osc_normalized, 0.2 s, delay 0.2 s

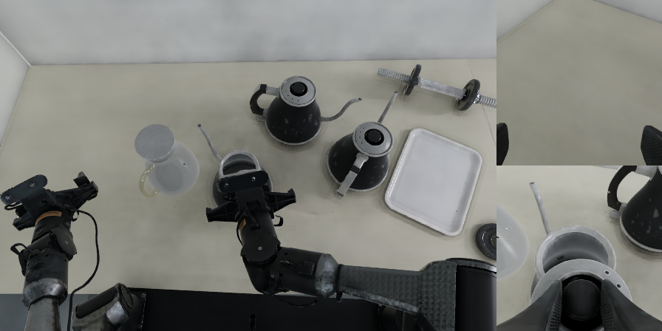R 239 31 221, 76 18 -62, 24 -97 2, 29. L 238 441 180, 71 42 -57, 51 -86 0, 98. Camera 4 -2 869, 40 4 -92, 3 -100 -3

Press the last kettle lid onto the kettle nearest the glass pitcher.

[0.002, 0.001, 0.002, -0.003, 0.003, -0.002, 0.72, 0.000, 0.000, 0.000, 0.000, 0.000, 0.000, -0.98]
